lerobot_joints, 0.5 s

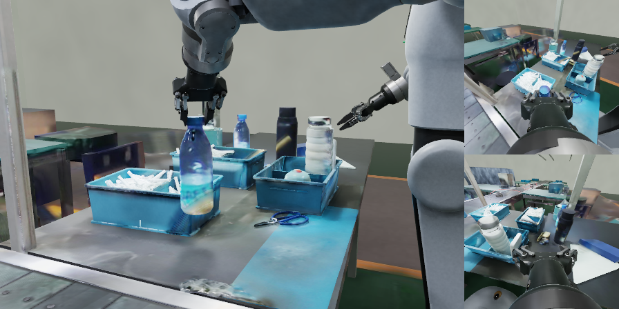R joints -122 73 72 135 20 -31 -37, 299 -349 170, 79 19 -58, 25 -97 3, 102. L joints 110 -13 -69 -105 -48 28 52, 449 322 256, 45 -61 -65, -80 -60 1, 36. Camera 52 1022 352, 41 -89 -20, -91 -41 0
{"right_j1.pos": -121.5, "right_j2.pos": 73.2, "right_j3.pos": 71.7, "right_j4.pos": 135.4, "right_j5.pos": 19.6, "right_j6.pos": -31.2, "right_j7.pos": -36.6, "right_grip.pos": 100, "left_j1.pos": 110.0, "left_j2.pos": -13.0, "left_j3.pos": -69.2, "left_j4.pos": -104.9, "left_j5.pos": -48.2, "left_j6.pos": 27.9, "left_j7.pos": 52.3, "left_grip.pos": 36}

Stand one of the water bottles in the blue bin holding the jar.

{"right_j1.pos": -121.5, "right_j2.pos": 73.2, "right_j3.pos": 71.7, "right_j4.pos": 135.4, "right_j5.pos": 19.6, "right_j6.pos": -31.2, "right_j7.pos": -36.6, "right_grip.pos": 100, "left_j1.pos": 111.9, "left_j2.pos": -11.6, "left_j3.pos": -76.2, "left_j4.pos": -112.4, "left_j5.pos": -50.2, "left_j6.pos": 32.2, "left_j7.pos": 55.3, "left_grip.pos": 0}
